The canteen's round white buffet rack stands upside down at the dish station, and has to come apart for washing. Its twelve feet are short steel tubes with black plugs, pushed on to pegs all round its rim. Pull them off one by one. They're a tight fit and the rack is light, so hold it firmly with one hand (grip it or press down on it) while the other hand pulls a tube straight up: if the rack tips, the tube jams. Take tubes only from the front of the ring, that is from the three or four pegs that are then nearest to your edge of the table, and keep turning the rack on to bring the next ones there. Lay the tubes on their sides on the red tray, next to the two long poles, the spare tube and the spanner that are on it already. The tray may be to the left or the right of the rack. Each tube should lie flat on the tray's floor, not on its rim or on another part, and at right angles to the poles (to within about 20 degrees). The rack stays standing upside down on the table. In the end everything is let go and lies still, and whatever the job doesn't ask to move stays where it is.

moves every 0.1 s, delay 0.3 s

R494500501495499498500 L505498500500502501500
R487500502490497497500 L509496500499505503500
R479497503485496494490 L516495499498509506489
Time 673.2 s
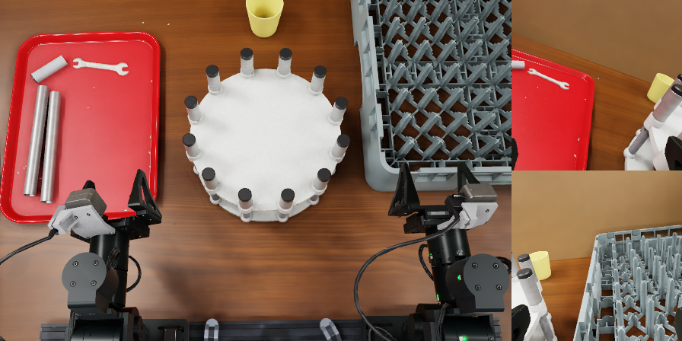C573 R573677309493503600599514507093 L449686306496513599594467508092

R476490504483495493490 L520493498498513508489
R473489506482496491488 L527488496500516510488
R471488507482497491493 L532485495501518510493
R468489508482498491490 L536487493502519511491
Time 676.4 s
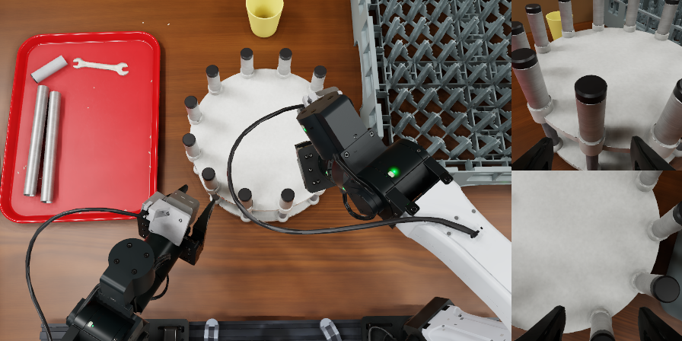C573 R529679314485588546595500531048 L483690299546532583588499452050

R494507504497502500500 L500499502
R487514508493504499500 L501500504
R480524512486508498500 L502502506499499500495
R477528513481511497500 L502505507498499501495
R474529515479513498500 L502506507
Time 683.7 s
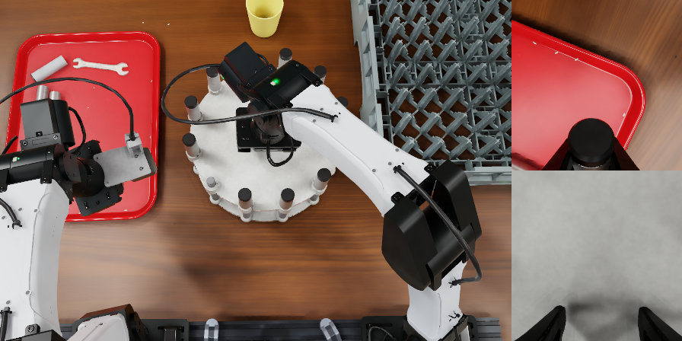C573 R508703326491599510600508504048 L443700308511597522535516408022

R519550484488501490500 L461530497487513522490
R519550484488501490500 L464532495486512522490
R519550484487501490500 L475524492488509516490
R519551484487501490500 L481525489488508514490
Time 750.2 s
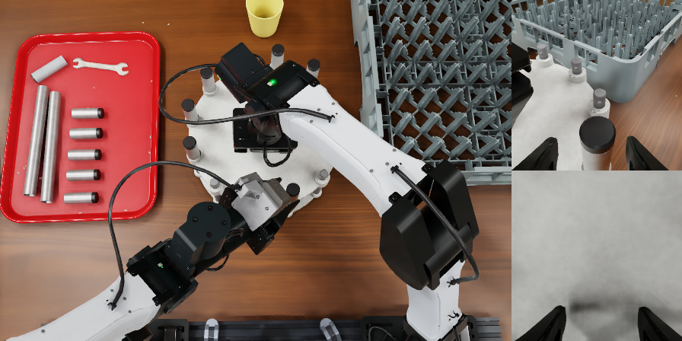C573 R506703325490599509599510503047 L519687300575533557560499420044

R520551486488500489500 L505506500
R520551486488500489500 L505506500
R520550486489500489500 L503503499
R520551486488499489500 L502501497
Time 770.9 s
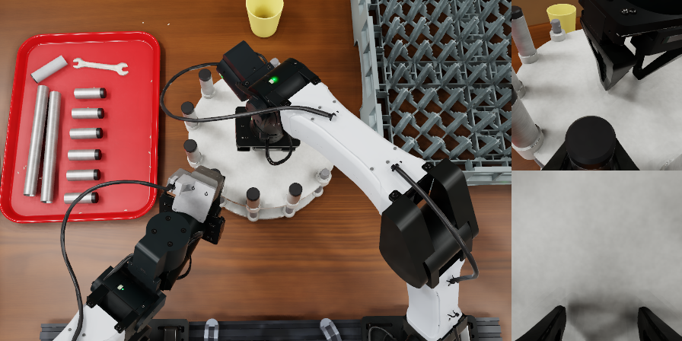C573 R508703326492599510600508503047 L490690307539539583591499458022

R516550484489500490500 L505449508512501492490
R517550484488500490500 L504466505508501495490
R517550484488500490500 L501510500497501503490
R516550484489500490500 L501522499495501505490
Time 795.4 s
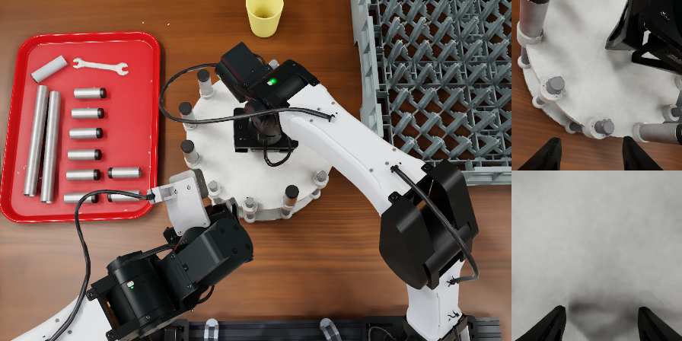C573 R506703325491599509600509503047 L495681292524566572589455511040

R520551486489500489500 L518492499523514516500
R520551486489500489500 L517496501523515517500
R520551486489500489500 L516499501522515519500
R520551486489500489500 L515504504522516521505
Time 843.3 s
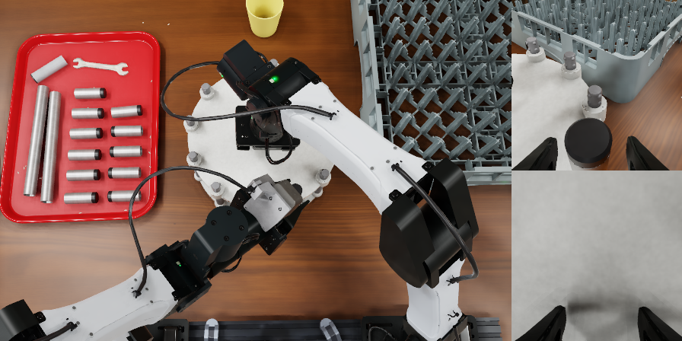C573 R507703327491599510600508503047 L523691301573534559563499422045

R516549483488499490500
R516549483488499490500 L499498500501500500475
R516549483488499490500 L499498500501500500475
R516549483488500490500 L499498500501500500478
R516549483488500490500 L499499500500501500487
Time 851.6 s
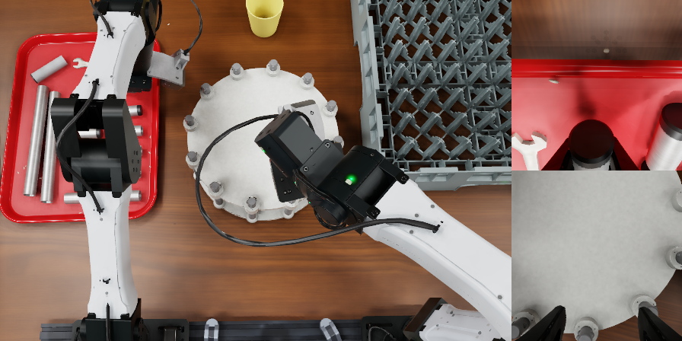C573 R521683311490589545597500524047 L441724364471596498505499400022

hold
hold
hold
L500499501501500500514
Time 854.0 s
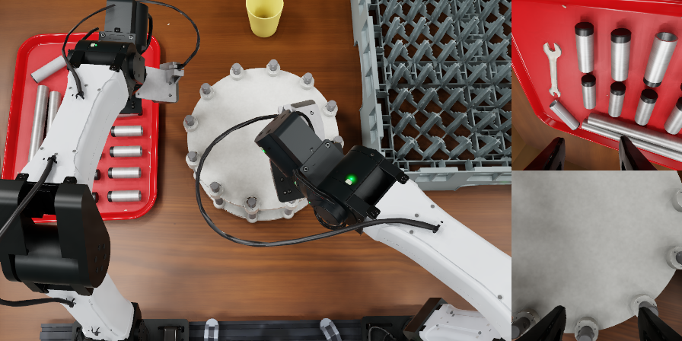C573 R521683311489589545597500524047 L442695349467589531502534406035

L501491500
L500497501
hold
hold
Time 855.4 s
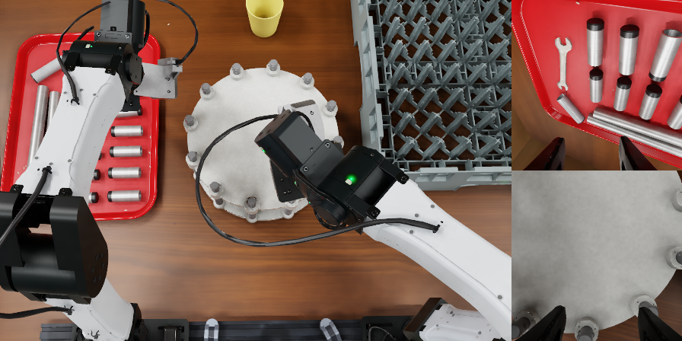C573 R521683311489589545597500524047 L442691349467588535503538408035

done
